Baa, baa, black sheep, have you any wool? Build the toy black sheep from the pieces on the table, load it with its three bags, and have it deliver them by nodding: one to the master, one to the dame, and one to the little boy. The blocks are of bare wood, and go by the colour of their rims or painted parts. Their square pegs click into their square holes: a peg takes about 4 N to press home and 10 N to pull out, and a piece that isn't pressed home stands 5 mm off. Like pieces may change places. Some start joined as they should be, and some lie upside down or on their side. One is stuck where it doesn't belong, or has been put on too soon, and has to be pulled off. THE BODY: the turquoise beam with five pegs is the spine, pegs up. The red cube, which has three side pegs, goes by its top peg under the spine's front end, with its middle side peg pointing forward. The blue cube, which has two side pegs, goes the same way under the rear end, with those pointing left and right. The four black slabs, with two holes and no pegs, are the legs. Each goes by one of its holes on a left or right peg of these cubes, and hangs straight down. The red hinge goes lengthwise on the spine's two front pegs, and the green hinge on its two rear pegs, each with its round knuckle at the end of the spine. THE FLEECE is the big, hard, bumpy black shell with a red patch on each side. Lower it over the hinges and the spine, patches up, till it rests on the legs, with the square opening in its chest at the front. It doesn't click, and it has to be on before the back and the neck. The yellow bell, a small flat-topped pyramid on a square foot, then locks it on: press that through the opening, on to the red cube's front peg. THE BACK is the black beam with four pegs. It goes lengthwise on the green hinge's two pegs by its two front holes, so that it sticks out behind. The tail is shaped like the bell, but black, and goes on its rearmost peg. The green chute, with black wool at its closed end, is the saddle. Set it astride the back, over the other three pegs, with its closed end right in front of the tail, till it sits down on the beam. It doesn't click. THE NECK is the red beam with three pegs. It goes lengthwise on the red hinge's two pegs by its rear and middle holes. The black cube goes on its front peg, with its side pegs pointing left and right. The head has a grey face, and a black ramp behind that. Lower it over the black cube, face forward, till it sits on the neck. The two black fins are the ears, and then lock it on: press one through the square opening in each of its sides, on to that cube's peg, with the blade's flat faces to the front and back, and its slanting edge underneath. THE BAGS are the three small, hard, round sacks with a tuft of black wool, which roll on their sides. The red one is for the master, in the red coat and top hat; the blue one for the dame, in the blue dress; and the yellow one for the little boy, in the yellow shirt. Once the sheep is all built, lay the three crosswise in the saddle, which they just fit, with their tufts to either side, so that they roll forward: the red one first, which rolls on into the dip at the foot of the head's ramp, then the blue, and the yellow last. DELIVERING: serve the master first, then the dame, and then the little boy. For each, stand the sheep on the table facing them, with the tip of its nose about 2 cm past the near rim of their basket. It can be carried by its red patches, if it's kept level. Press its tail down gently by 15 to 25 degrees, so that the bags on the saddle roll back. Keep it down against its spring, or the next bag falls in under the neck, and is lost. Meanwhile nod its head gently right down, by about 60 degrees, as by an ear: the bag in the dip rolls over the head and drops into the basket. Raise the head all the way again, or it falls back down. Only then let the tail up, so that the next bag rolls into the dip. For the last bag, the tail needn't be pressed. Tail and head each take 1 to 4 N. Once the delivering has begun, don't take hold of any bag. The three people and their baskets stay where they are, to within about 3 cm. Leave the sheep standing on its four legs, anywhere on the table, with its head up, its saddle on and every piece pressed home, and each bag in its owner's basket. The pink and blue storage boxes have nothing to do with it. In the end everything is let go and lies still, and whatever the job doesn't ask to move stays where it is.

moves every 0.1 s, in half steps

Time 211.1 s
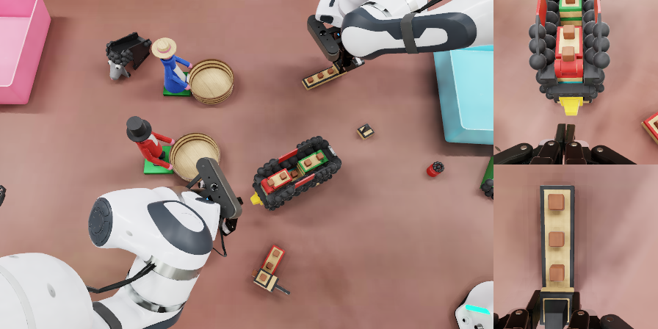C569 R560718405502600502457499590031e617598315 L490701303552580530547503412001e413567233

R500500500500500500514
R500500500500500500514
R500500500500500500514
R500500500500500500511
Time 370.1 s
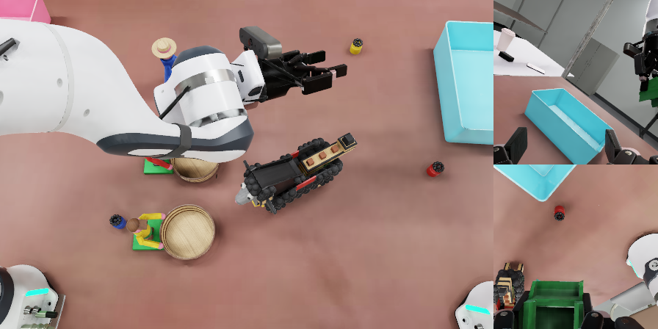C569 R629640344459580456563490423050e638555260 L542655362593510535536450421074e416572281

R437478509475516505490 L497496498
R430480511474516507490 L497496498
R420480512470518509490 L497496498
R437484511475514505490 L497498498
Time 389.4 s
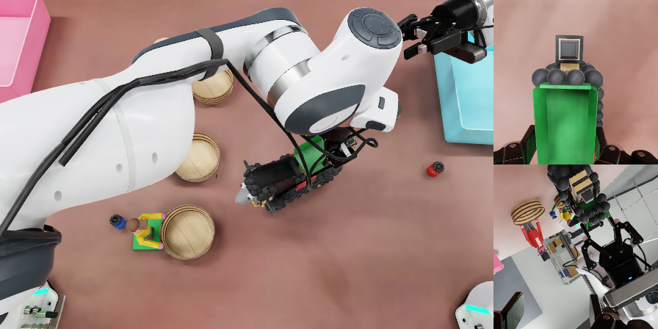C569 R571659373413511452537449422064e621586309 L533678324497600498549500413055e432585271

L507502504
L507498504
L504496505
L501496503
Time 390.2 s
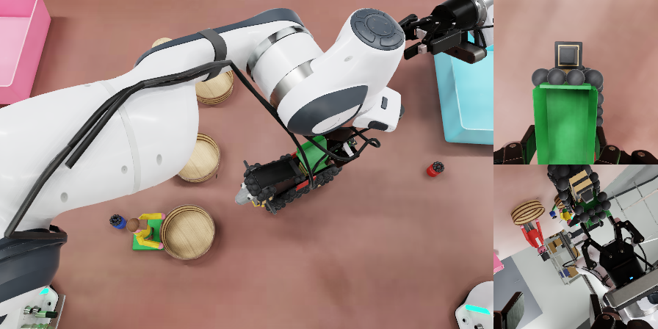C569 R571659373413511452537449422064e621586309 L534678325498600499548500412055e432586271

L496500499
L496500499
hold
hold
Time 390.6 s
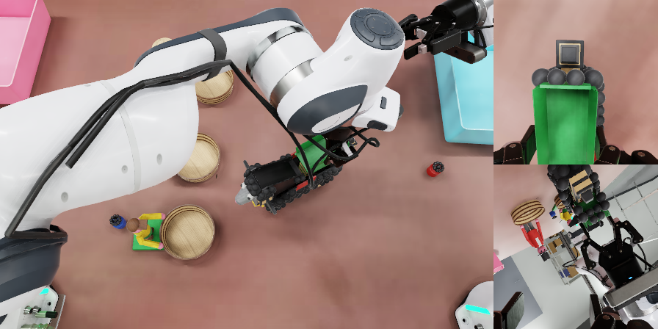C569 R571659373413511452537449422064e621586309 L534678325498600499548500412055e433586271

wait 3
L501502498
L501504498
L501510498
L501516498
L501516498
L501518498
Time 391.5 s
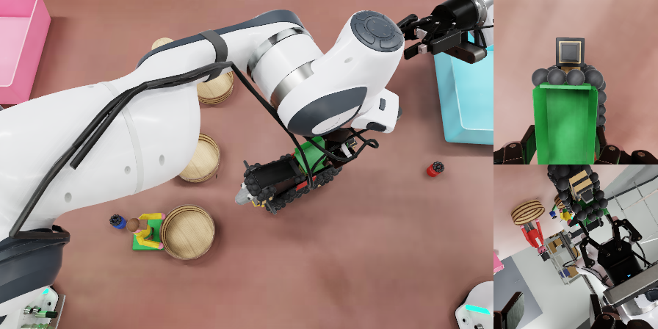C569 R571659373413511452537449422064e621586309 L533680325497600499548501412055e433586271

L503518499
L504514501
L506514499
L506512499
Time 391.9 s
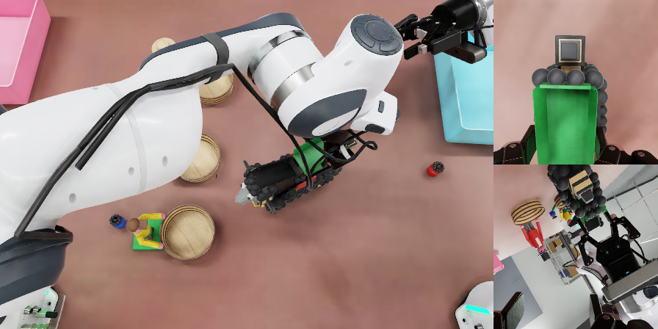C569 R571659373413511452537449422064e621586309 L533681325496600499548501412055e433587271

L506512499
L506512499
L506512499
L506512499
L506512499
L503510499
L501504498
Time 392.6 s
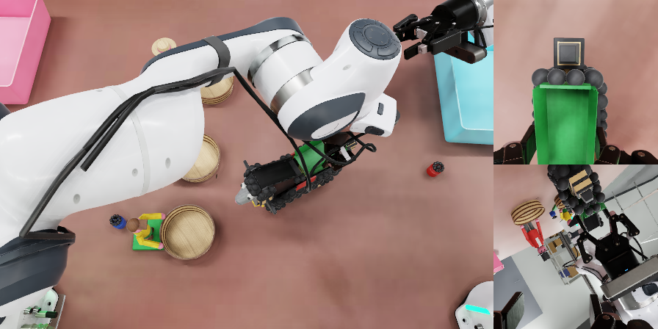C569 R571659373413511452537449422064e621586309 L534683325497600499548501412055e434587271

hold
hold
R504498493502494501500 L499500497498498499514
R512496486503488502500 L499500497498498499514
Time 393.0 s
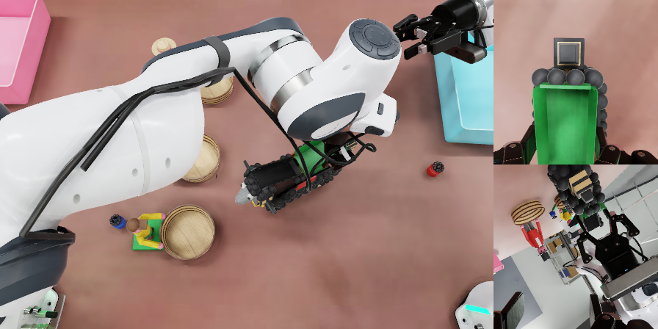C569 R571659373413511452537449422064e621586309 L534683325497600499548501412058e434587271

R527490470507476507500 L501490498498498499514
R540486457511466509500 L499480497498498499508
R552486450514456512486 L501454496
R559490448514452512486 L502430494
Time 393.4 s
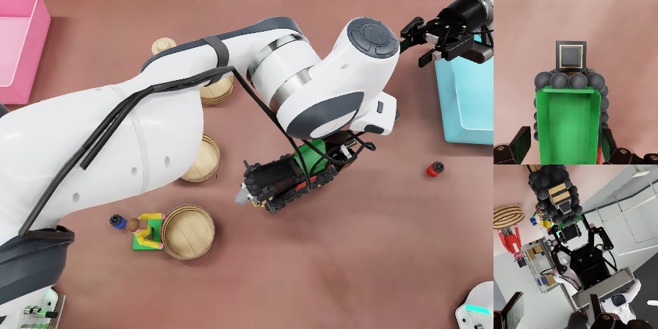C569 R577657365421510439551456426057e622588310 L534682326498600500548501413069e433586271

R556496451514452512486 L484408494499496502500
R551500455512454511500 L464394493498492503500
R541502463511460509500 L451400494498490506500
R539504466511464509500 L424422495498488506500
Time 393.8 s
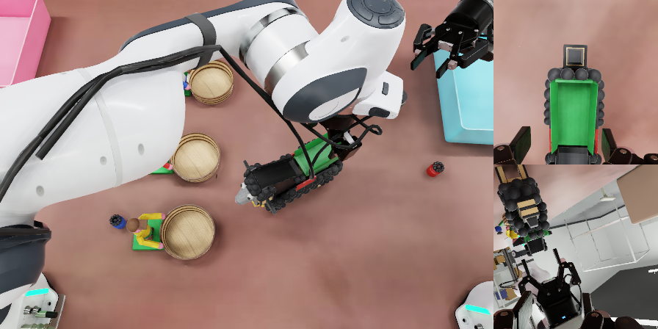C569 R585657358435511425568464436049e623591312 L533670326500600499550499413069e429581271

R539504466511464509500 L403450494498486506500
R540504464511464509500 L384470490500484507500
R530502477507474507500 L404480489500488507500
R527508477506474506500 L402484488503488507500
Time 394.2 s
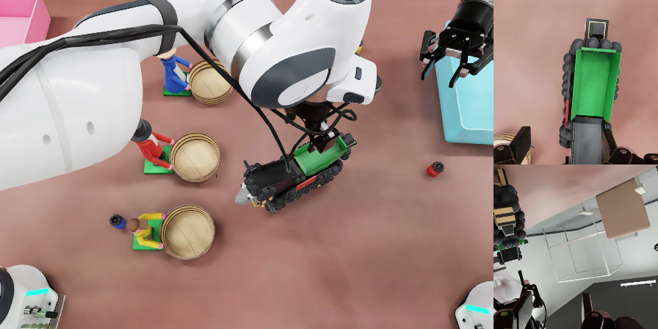C569 R590658353447513417578470445049e622592313 L521666327500600496554497416069e422573270

R528516476507472507500 L400484489506488506500
R534524470507466507500 L392484493507488504500
R524520478506474506500 L410484491507490504500
R519526482506472506500 L406480490505490503500
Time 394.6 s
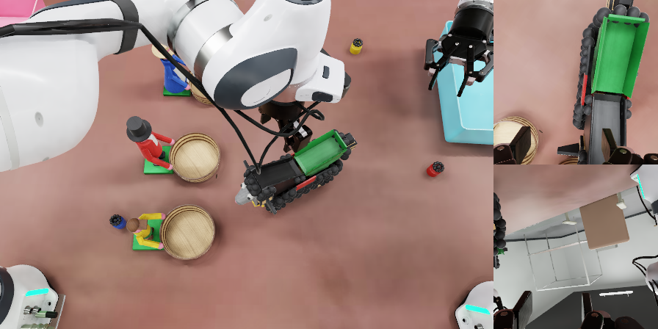C569 R594661348457515411585475454049e621593314 L509666327500600497557498418069e413566268

R519532482507470504500 L402480493505488503500
R520538480508466506500 L393480494505488503500
R513530484507474504500 L413480493505490503500
R511536488508472506500 L411480494505490503500
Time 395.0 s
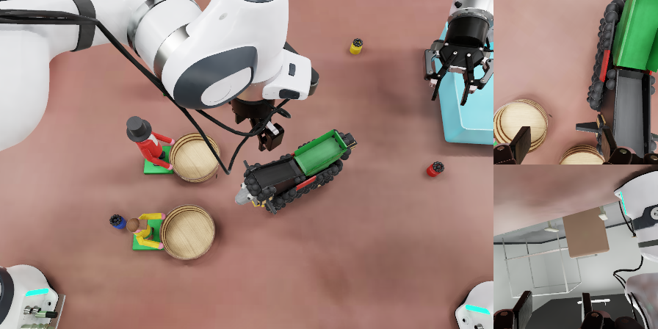C569 R597665345468517407591479465049e619595315 L497666328500600496561497421069e404560266

R511544491510472507500 L406480493505490503500
R514550490511468505500 L398480495505488503500
R509542494509474504500 L418480494505490503500
R509544494509472504500 L415478494505490503500
